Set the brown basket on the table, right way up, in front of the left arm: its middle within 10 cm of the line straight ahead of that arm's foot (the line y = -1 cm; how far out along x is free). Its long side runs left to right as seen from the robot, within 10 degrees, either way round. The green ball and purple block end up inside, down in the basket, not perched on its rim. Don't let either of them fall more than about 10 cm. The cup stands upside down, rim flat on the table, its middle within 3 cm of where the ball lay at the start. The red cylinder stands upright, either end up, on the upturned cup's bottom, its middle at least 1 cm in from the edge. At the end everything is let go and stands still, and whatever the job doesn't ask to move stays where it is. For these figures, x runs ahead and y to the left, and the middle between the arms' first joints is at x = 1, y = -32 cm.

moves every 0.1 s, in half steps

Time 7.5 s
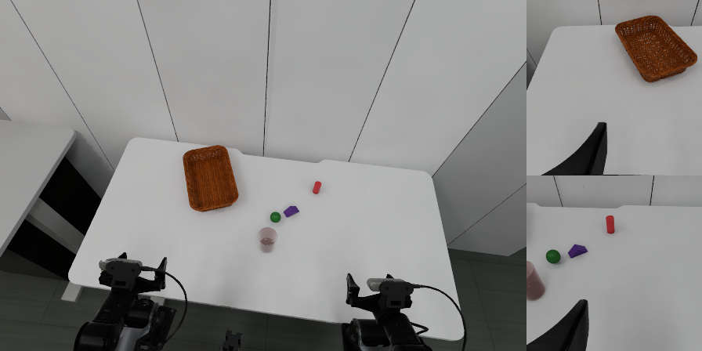C556 R575699300497552585600507500100 L431694312508548587599502490100

L506510513487506506460
L512518526474514512460
L522530546459522522472
L528530559452530525491
L535532574450536528500
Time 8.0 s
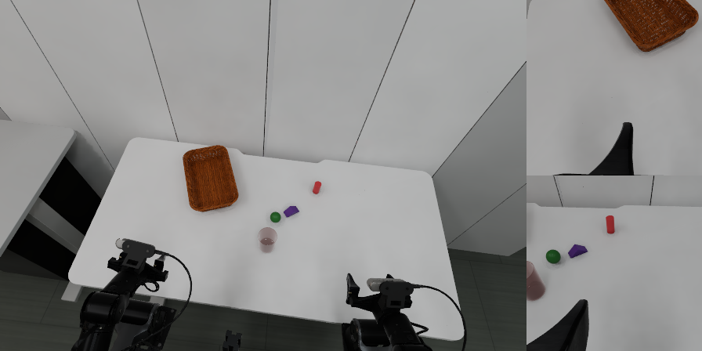C556 R575699300497552585600507500100 L434701318510570570597509477059

L541536583450538528500
L544542598455544532500
L549548609458548531500
L555554622467552527500
L560558629474554524500
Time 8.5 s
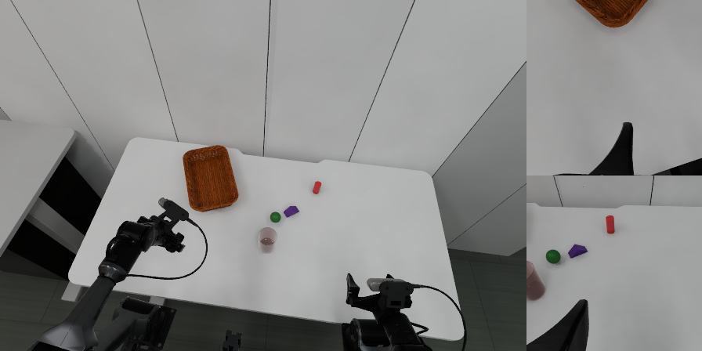C556 R575699300497552585600507500100 L442712338508592539581516444059

L564562634483556520500
L564566634489558519500
L564570634497558517500
L564572631502558515500
L560578622506558513500
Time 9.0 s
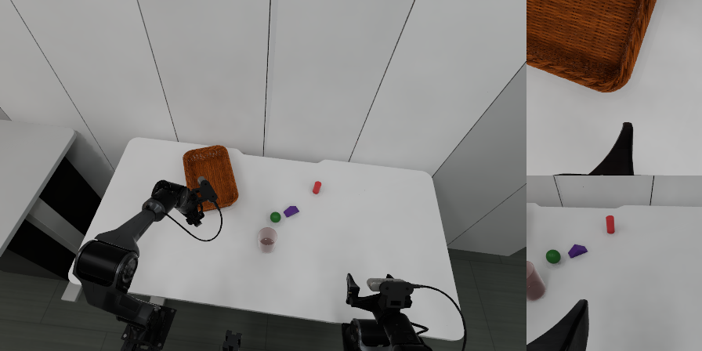C556 R575699300497552585600507500100 L453728364507596527550520416059

L556586613508560514500
L542578581507546509500
L531568553505534508500
L519538527503516502500
L514516515503508499500
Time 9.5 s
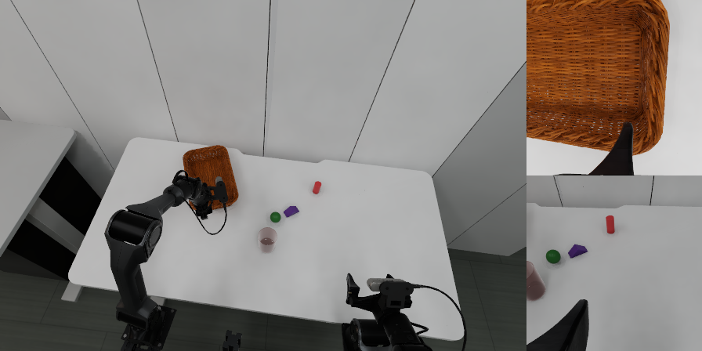C556 R575699300497552585600507500100 L458742376508596527525524406059

L511504509
L509500508
L510500506
L509502505
L507502504
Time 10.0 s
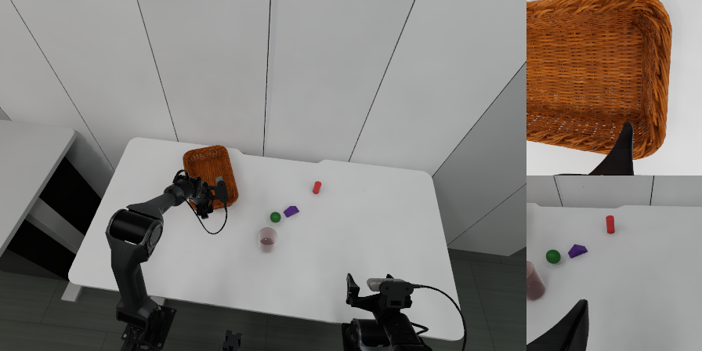C556 R575699300497552585600507500100 L458742377509596527525524406059

L505502503
hold
hold
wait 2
L503524507
L506546513
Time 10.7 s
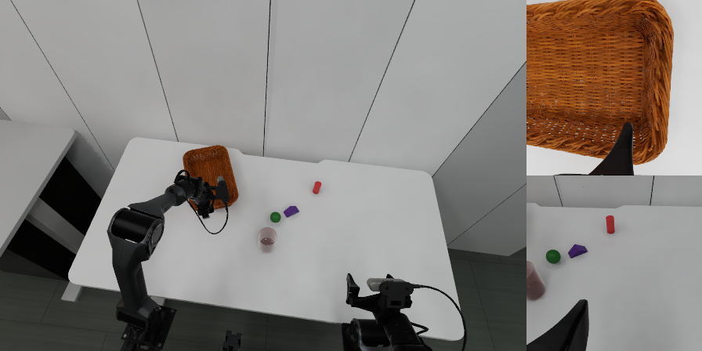C556 R575699300497552585600507500100 L459744378510596527524524406059

L508570521
L509580524
L509570524
L507556520
L504528512
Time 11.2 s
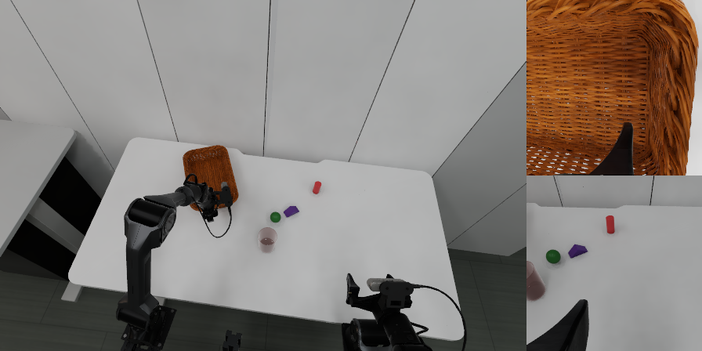C556 R575699300497552585600507500100 L461759382509596527524524406059

L503510507
hold
hold
hold
hold
L500500500500500500460
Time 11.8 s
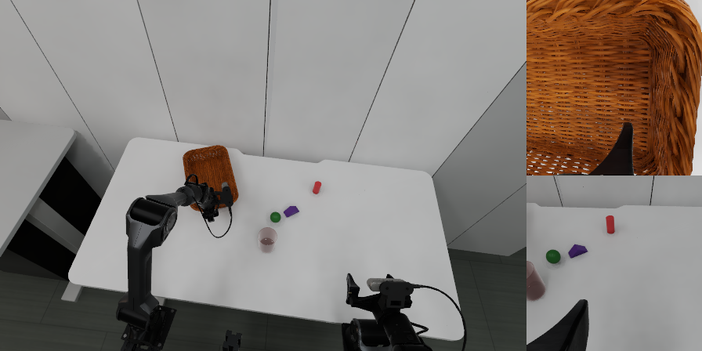C556 R575699300497552585600507500100 L461759382510596527524524406052

L500500500500500500460
L500500500500500500460
L500500500500500500474
L500500500500500500488
L498500499500500500493
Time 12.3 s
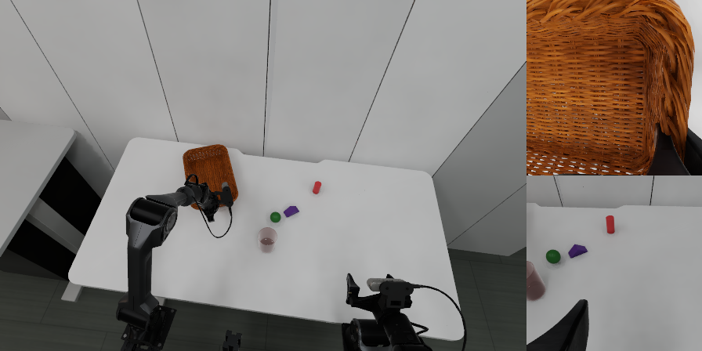C556 R575699300497552585600507500100 L461759382510596527524524406008

L500500500500500500493
L500500500500500500493
L500482500500490500493
L500462500500480500493
L508458498498456499493
L513458498501438498493
L522464502504426498493
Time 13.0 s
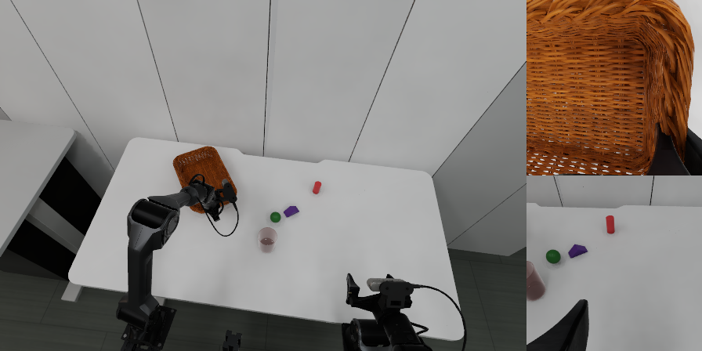C556 R575699300497552585600507500100 L463757380503597526546522414008

L528468503505422499493
L532472505505422499493
L531482502503422499493
L529494499501420498493
L525500494500420500493
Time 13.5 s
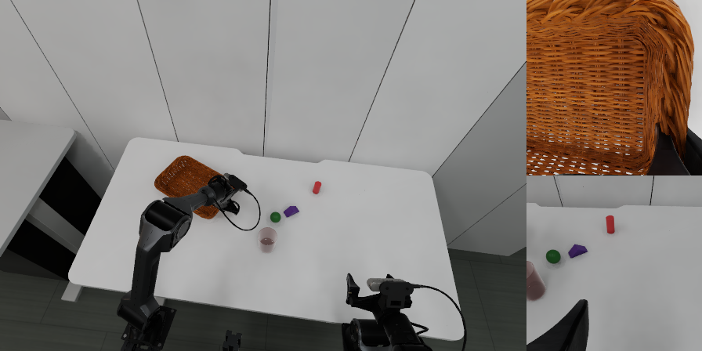C556 R575699300497552585600507500100 L471754381490596525584522451008

L519506495501422503493
L512510496501424503493
L501518498500444504493
L492526498500462504493
L489518498500480504493
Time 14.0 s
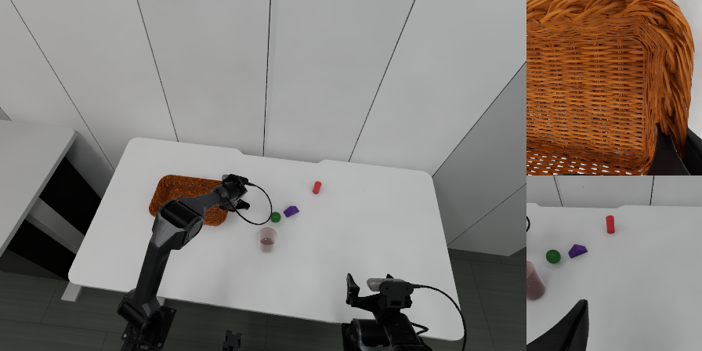C556 R575699300497552585600507500100 L475758381480596520596523486008

L490512497501486503493
L493506496499490502493
L495504497500490500493
L495504497500492500493
L495502497500492500493
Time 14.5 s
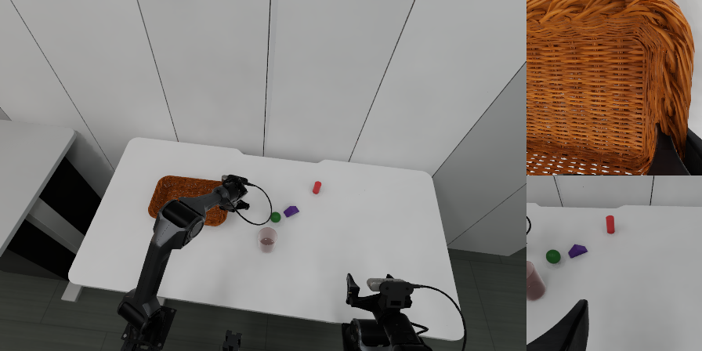C556 R575699300497552585600507500100 L474759381479596520596523488008

L494502494499492502493
L496502495499494502493
L498502496
hold
hold
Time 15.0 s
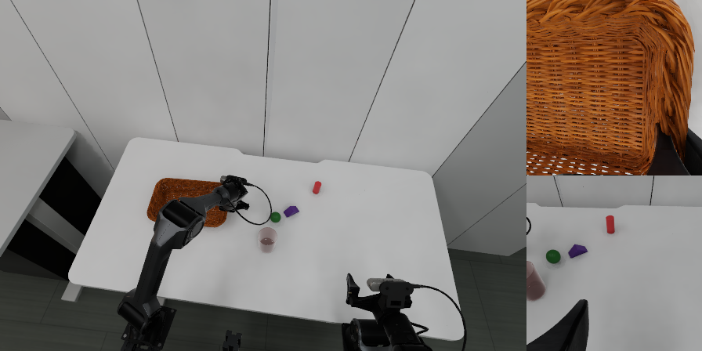C556 R575699300497552585600507500100 L474759380478596519597524491008

hold
L500498500500502500540
L500500500500502500540
L500500500500502500540
L500498500500504500540
L500498500500502500526
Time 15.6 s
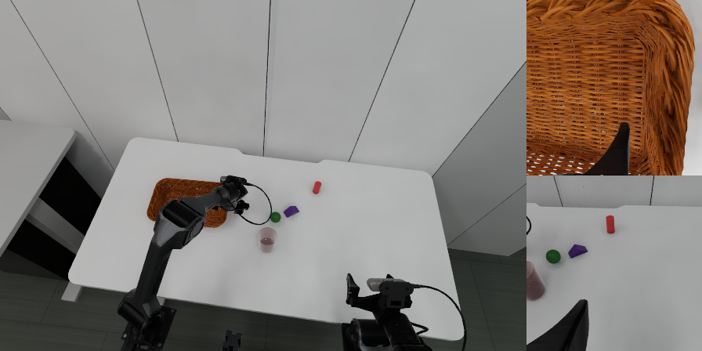C556 R575699300497552585600507500100 L474759380478596519597523492069

L500500500500502500512
hold
hold
hold
hold
L506470494
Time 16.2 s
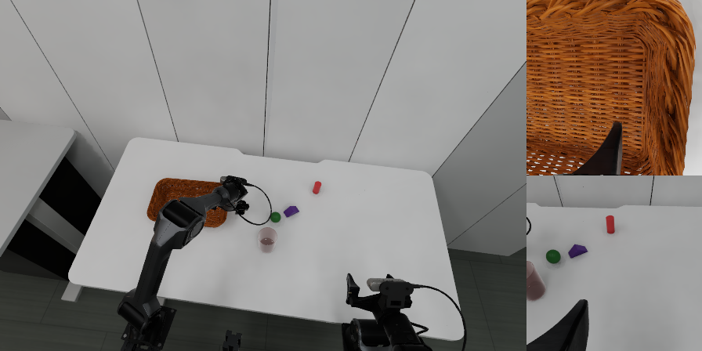C556 R575699300497552585600507500100 L474759380478596519597524492075

L511444490
L532412482498512496500
L548394478496522491500
L589400476495540485500
L617414477494552483500
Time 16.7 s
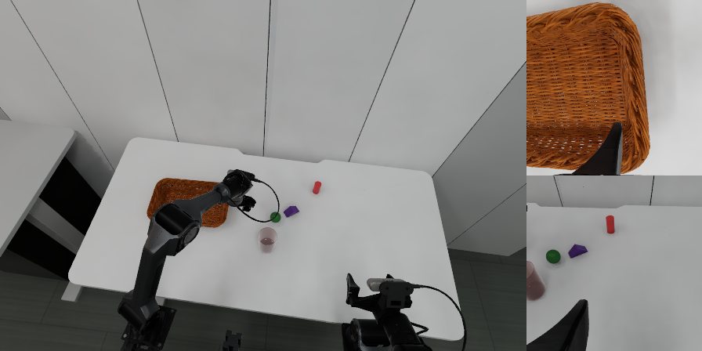C556 R575699300497552585600507500100 L484744376486597520595518477075

L640440477492562481500
L650458476491564480500
L643496479489564484500
L632530481484562488500
L588552490485546493500
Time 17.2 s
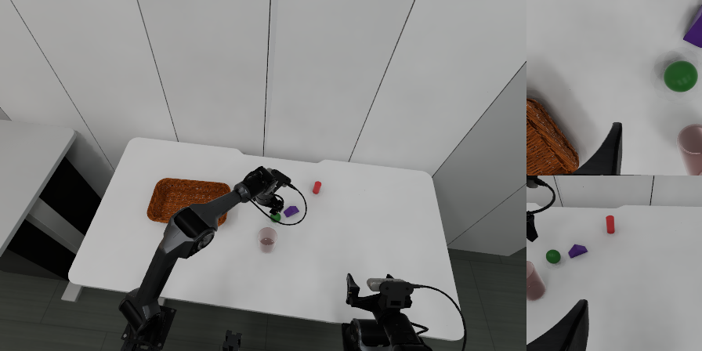C556 R575699300497552585600507500100 L513740373506599514578504437075

L548562494487530499500
L517542499493512500500
L505518503
L504502505
L503496507
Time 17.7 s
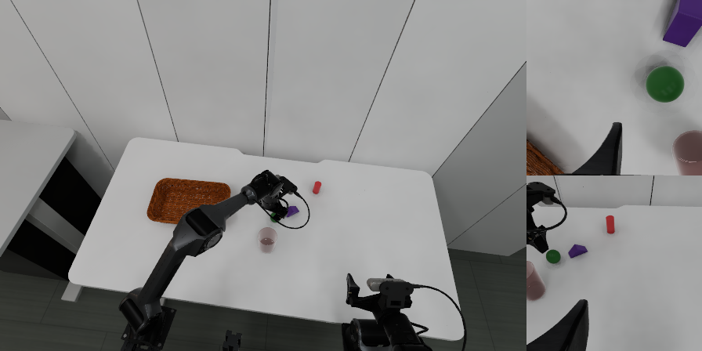C556 R575699300497552585600507500100 L516747371507599509571501430075

L503496507
L502498504
L502498504
hold
hold
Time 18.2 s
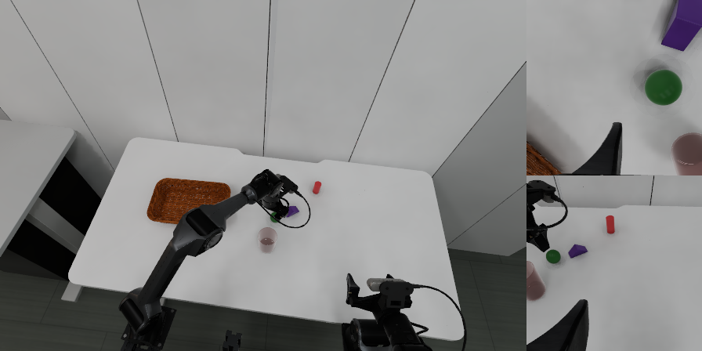C556 R575699300497552585600507500100 L517746372508599509572501430075

hold
hold
L512528503
L527552505
L529580506
L526592504
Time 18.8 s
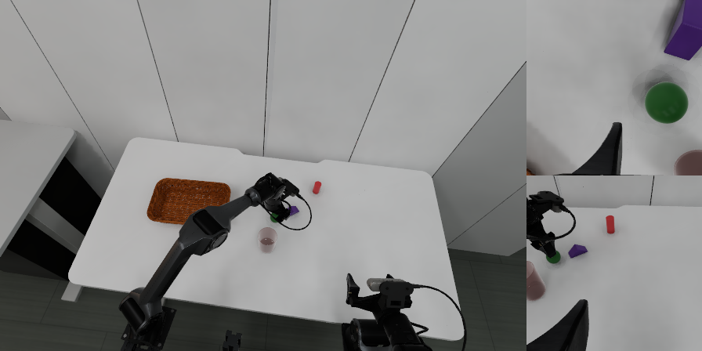C556 R575699300497552585600507500100 L519753373507599508572501430075

L522582506
L518568509
L515536507
L513512505
L511498504
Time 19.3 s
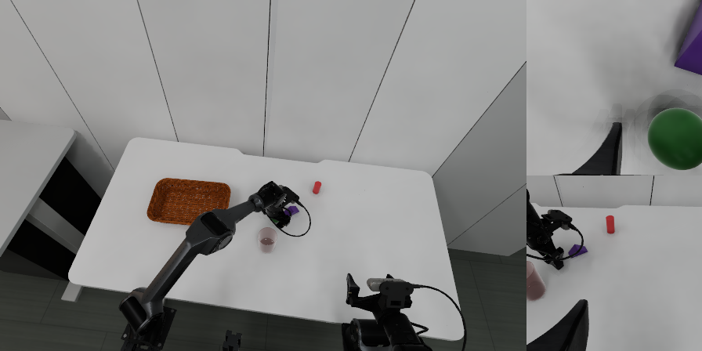C556 R575699300497552585600507500100 L520767373506600507572501430075

L511496504
L510496503
L508498502
L506498501
L504500500
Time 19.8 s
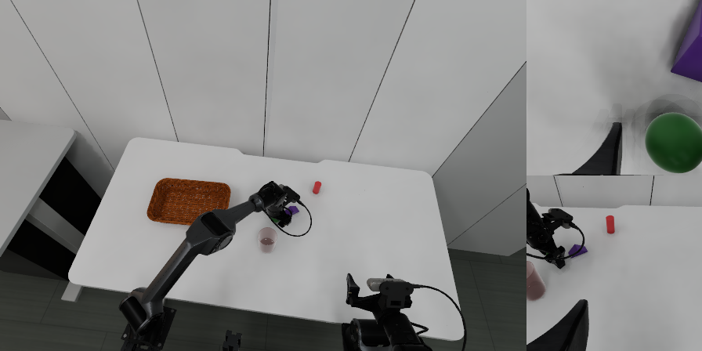C556 R575699300497552585600507500100 L521766373507599508572501430075

hold
hold
hold
hold
L498500499499500502460
L498500499499500502460
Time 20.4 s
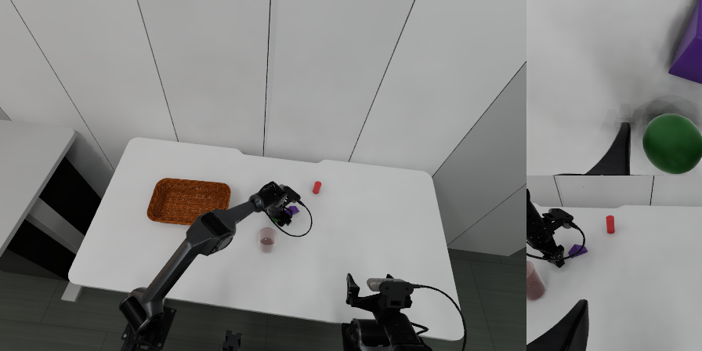C556 R575699300497552585600507500100 L522766373508599509572501430063

L498500499499500502460
L498500499499500502460
L498500499499500502460
L498500499499500502460
L498500499499500502460
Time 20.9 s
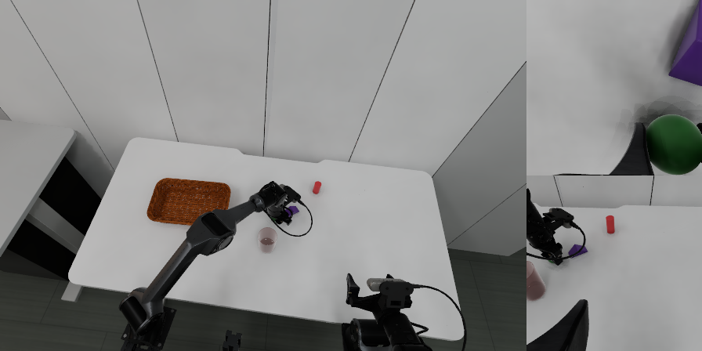C556 R575699300497552585600507500100 L522766374508599509572501430041

L491470495
L486438492
L459406494497500501490
L437384500
L396398510496502502490
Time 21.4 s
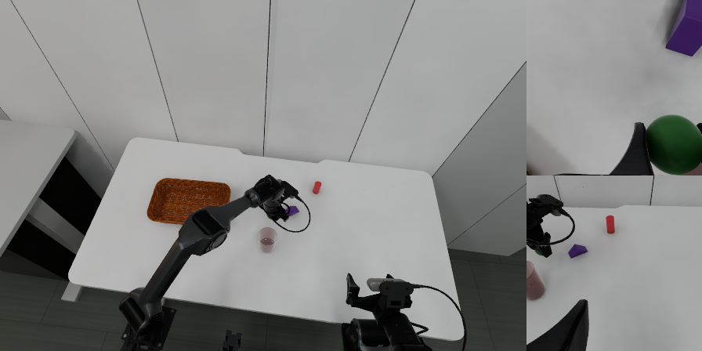C556 R575699300497552585600507500100 L518755372506599508571501430041

L362420524495500504490
L340446530492500505490
L333462530492500505490
L334474529493500503490
L336482528495502501490
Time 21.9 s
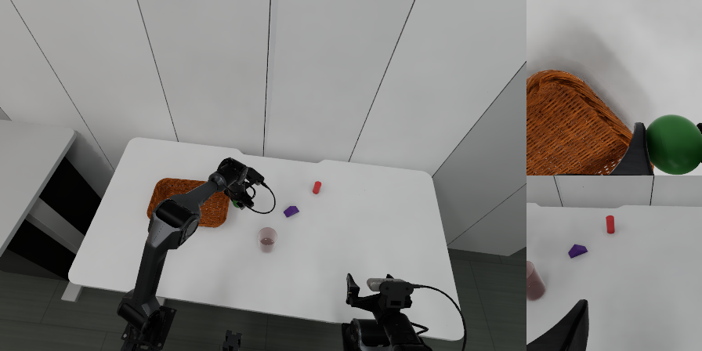C556 R575699300497552585600507500100 L483743378501600502572501431041

L338494529495502501490
L341504533497502501490
L353530531497502501490
L363554530499502502490
L414576519
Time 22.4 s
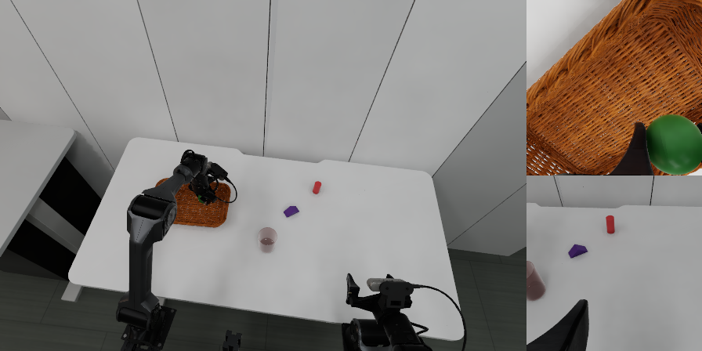C556 R575699300497552585600507500100 L452748384499600499572500431041

L457594509
L489592503
L499582502
L502550501
L502526501
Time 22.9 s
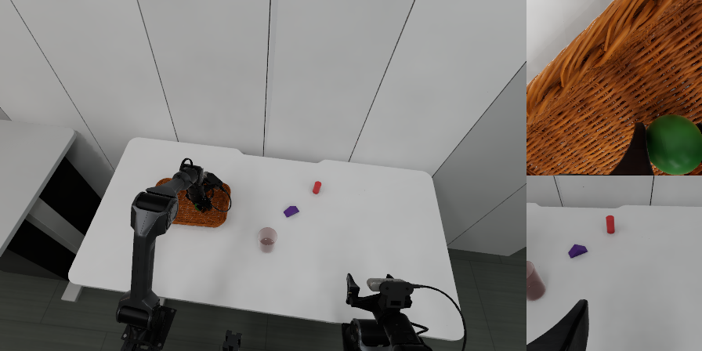C556 R575699300497552585600507500100 L448763384498600498572500431041

L502508501
L502504501
L503504499
L503504499
hold
